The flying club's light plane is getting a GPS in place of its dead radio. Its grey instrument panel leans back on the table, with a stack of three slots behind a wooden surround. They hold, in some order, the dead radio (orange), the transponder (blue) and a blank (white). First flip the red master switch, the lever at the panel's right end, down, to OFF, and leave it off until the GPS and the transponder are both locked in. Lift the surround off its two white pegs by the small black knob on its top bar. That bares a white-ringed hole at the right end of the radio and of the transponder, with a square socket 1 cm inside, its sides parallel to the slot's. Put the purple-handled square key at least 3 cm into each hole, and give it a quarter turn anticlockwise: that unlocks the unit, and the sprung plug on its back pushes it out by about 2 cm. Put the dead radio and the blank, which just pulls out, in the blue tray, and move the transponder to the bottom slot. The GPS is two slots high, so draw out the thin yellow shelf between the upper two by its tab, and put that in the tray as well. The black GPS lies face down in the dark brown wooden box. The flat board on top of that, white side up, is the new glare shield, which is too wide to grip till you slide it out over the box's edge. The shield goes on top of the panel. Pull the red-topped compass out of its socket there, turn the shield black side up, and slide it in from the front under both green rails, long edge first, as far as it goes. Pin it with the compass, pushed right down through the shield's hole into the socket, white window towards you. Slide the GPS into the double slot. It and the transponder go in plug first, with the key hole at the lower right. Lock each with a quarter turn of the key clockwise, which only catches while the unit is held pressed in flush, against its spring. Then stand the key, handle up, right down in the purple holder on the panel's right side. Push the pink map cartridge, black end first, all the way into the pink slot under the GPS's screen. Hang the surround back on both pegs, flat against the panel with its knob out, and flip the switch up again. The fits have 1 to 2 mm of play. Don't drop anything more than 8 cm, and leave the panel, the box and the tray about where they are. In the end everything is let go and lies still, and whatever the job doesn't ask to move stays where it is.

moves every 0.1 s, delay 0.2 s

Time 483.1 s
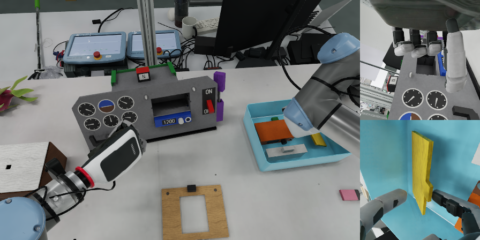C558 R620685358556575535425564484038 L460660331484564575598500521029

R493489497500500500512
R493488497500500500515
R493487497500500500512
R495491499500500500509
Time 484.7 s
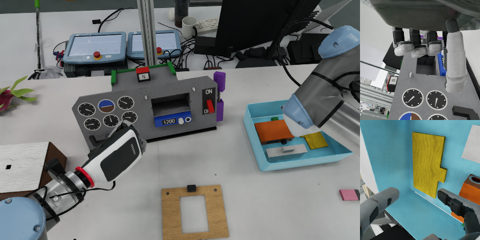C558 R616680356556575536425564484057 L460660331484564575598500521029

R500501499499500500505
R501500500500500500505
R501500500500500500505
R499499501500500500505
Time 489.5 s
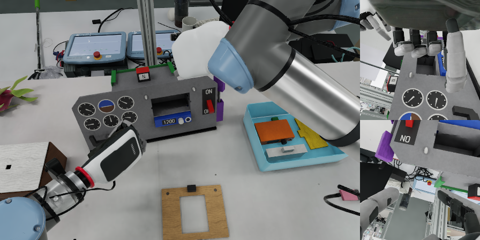C558 R511623370498581558406519471058 L460660331484564575598500521029

R419521507497505511505
R460509502499502506505
R488501500499501502505
R498499500500500500505
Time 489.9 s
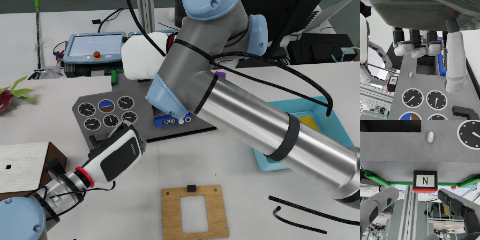C558 R473634377489582556402501479058 L460660331484564575598500521029

R499500499500500500505
R499500499500500500505
R499500499500500500505
hold
hold
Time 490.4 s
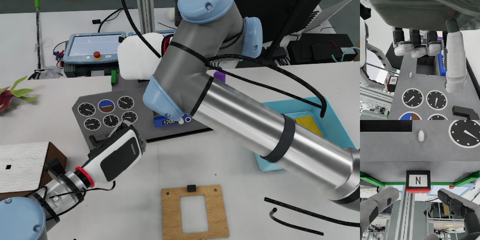C558 R472634377488582556402500479058 L460660331484564575598500521029

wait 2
R498508506
R496523517
R496530521
R497520514
R499506504
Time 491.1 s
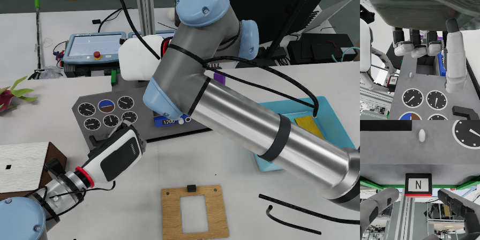C558 R471639380489582556402501479058 L460660331484564575598500521029

hold
hold
hold
R499499500500500501460
R499499500500500501460
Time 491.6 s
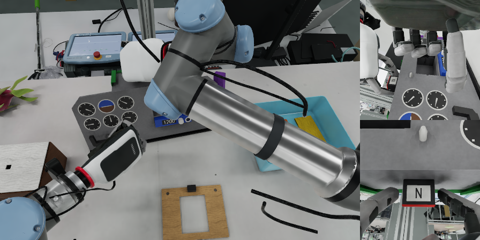C558 R471643382489582556402501479058 L460660331484564575598500521029

R500500500500500500461
R500500500500500500467
R500500500500500500467
R500500500500500500467
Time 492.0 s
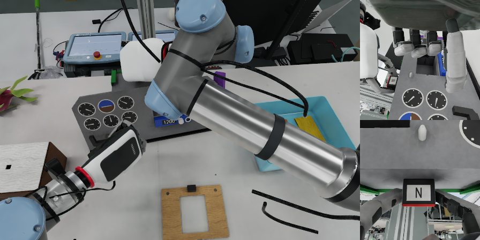C558 R471643382488582556402500479041 L460660331484564575598500521029

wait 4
R500494502
R499489504
R499487505
R499485506
R499484506
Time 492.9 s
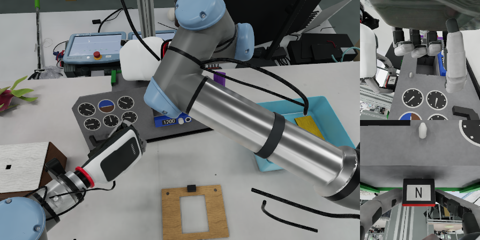C558 R471641382488582556402500479041 L460660331484564575598500521029

R499485506
R499485506
R500486507
R501487506
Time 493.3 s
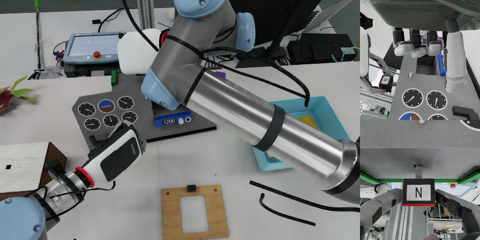C558 R470637384488582556402500479041 L460660331484564575598500521029

R502492504
R502497502
R501497502
R501498502
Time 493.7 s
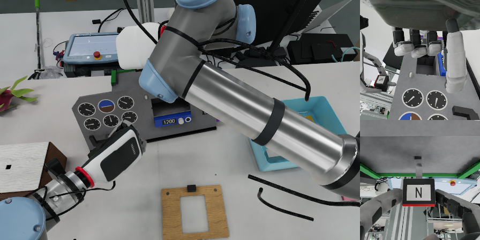C558 R470634385488582556402500479041 L460660331484564575598500521029

R502498502
R502498502
R502499502
hold
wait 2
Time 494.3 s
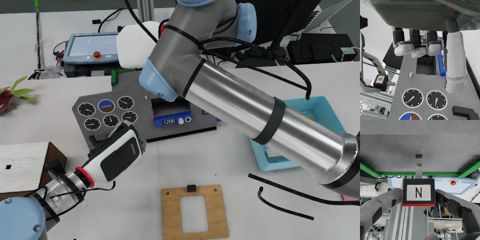C558 R470633385488582556402500479041 L460660331484564575598500521029

hold
R529499511
R595495531501500501490
R658489542502500501490
R623492528
R586493512
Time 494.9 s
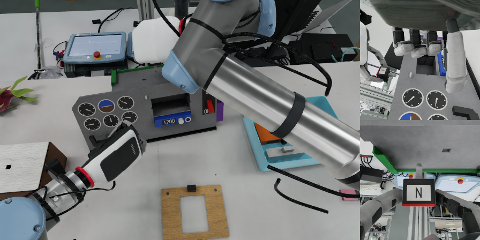C558 R480632390488582556402500479042 L460660331484564575598500521029

R531499502
R525499502
R501502500
R500502499
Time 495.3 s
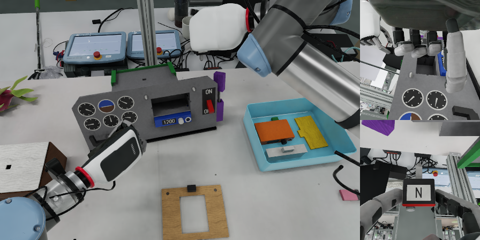C558 R518629398488581557402500479042 L460660331484564575598500521029

R500502499
R500502499
hold
hold
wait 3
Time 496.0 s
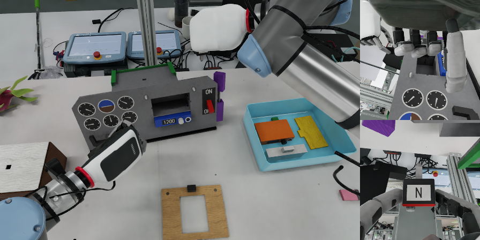C558 R518629398488581557402500479042 L460660331484564575598500521029

hold
L494500503499500499500
L476500508497501496500
L451498515494502492500
L426494515491504490500
L409488509489504488500
L401481496488505488500
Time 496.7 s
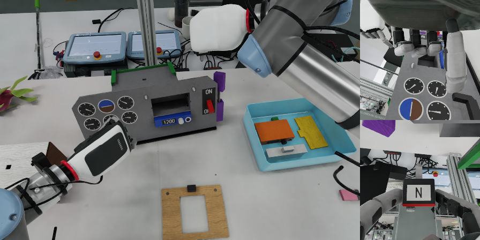C558 R519629398488581557402500479042 L450660334489569572598495520030

L402476483487504489500
L411475473487504492500
L429478471489502494500
L455484478493501496500
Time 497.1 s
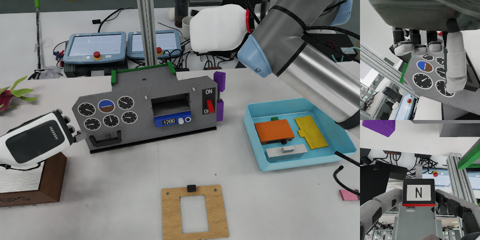C558 R519629398488581557402500479042 L416654331504580560597483516030

L480492489497500498500
L495497497
hold
hold
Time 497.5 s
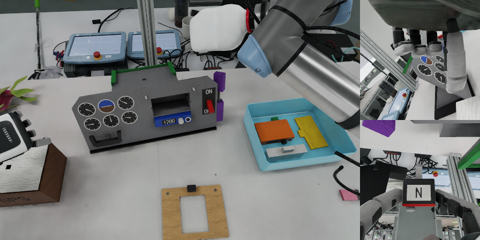C558 R519629398488581557402500479042 L401649324508584553597480516030

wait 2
L498500501499501499500
L490504500496503497500
L476510498491506494500
L460514494487508494500
L450515489486508495500
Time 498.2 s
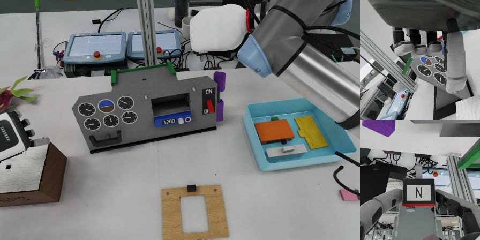C558 R519629398488581557402500479042 L399650324512585551597478514030

L449512486487506497500
L461509488491504498500
L480504495496502499500
L493502499
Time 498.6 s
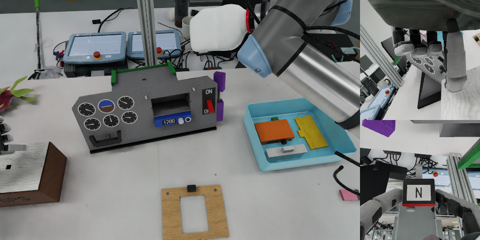C558 R519629398488581557402500479042 L383654319521591535596474509030

hold
hold
hold
hold
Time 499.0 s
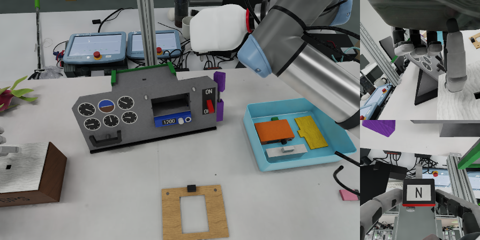C558 R519629398488581557402500479042 L380655319522592533596474508030

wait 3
L500502500
L501504500
L501506500
L501506499
L501505499
L501505499
L502505500
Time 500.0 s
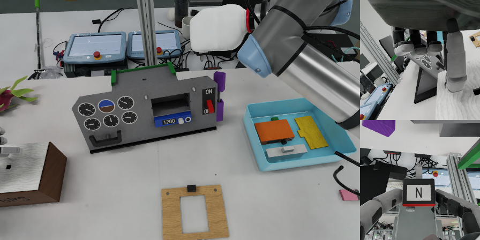C558 R519629398488581557402500479042 L380656319522592533596474509030

L501504500
L501504500
L501503500
L502504499
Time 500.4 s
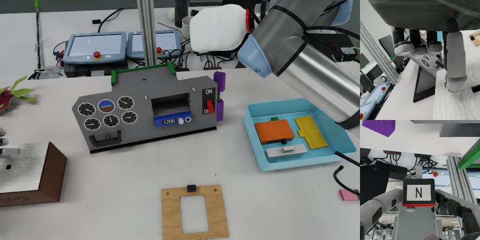C558 R519629398488581557402500479042 L380658319522592533596474509030

L502503499
L502504499
L501503500
L501503500
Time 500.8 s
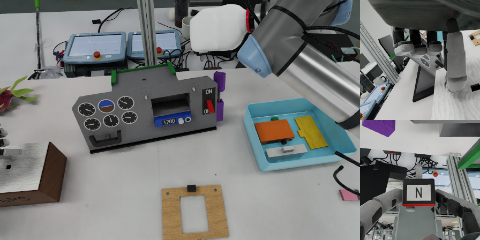C558 R519629398488581557402500479042 L380659319522592533596474509030

L501503500
L501503499
L501503499
L501502499
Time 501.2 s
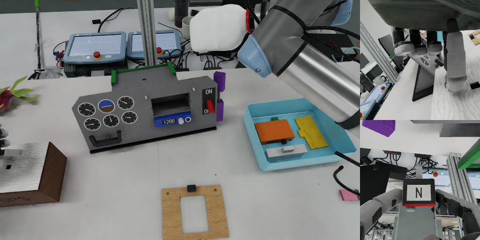C558 R519629398488581557402500479042 L380660319522592533596474509030

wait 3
L501502500
L501503500
L500503499
L500503499
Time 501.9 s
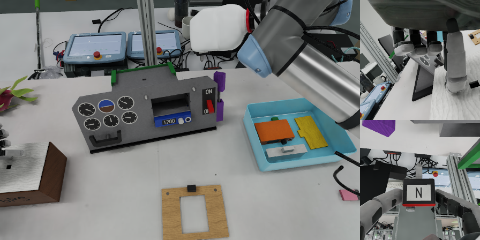C558 R519629398488581557402500479042 L380660319522592533596474509030

L500502499
L500502499
L500503499
L500503499
L500502499
L500502499
L500502499
L500503499
L500503498
L500502498
L500502498
L500502495
L500502493
L500502490
L500502489
L500502488
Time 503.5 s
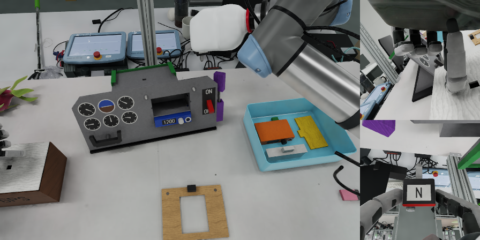C558 R519629398488581557402500479042 L381660318522591534596473508030

L500502488
L500502488
L500502488
L500502488
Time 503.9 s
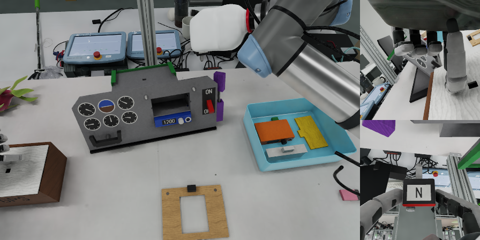C558 R519629398488581557402500479042 L381660315522591534596473508030

L500502489
L500502489
L500502489
L500502488
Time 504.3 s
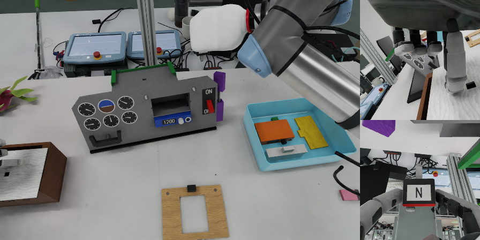C558 R519629398488581557402500479042 L381660312522591534596473508030

L500502488
L500502488
L500502488
L500502489
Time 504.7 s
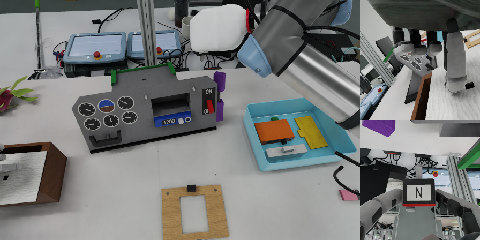C558 R519629398488581557402500479042 L381660308522591534596473508030

L500502489
L500502492
L500502494
L499502497
